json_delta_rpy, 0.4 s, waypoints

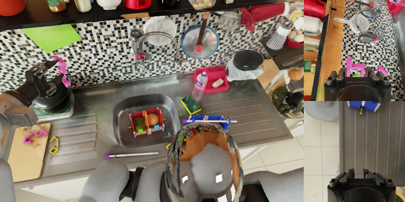R 441 -491 303, 0 0 -100, 96 29 0, 20. L 288 430 662, 95 -16 -28, -30 -10 -95, 48. Camera -108 80 1127, 54 7 -84, 12 -99 0

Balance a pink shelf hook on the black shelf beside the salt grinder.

{"right": {"position": {"x": -0.1, "y": 0.1, "z": -0.1}, "rotation": {"roll": 0.0, "pitch": 0.0, "yaw": -0.1}, "grip": 0.20}, "left": {"position": {"x": 35.3, "y": -65.7, "z": 101.9}, "rotation": {"roll": 4.8, "pitch": -18.0, "yaw": -16.4}, "grip": 0.35}}
